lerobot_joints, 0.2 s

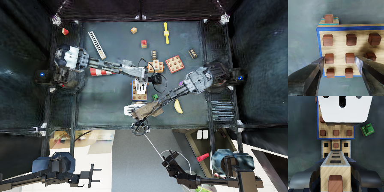R joints 28 41 -42 -14 96 -62, -198 14 118, 25 1 -97, -1 -100 -2, 31. L joints -7 27 -9 0 74 -8, -59 14 78, 1 3 -100, -100 0 -1, 45. Camera -310 -5 1035, 19 -1 -98, -1 -100 1
{"right_j1.pos": 27.6, "right_j2.pos": 41.0, "right_j3.pos": -41.9, "right_j4.pos": -13.6, "right_j5.pos": 95.9, "right_j6.pos": -61.9, "right_grip.pos": 48, "left_j1.pos": -7.0, "left_j2.pos": 26.8, "left_j3.pos": -8.7, "left_j4.pos": 0.1, "left_j5.pos": 73.5, "left_j6.pos": -8.5, "left_grip.pos": 70}

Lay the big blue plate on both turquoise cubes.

{"right_j1.pos": 27.5, "right_j2.pos": 42.8, "right_j3.pos": -42.7, "right_j4.pos": -13.4, "right_j5.pos": 96.4, "right_j6.pos": -62.1, "right_grip.pos": 31, "left_j1.pos": -7.4, "left_j2.pos": 27.1, "left_j3.pos": -8.4, "left_j4.pos": 1.1, "left_j5.pos": 73.1, "left_j6.pos": -9.2, "left_grip.pos": 51}
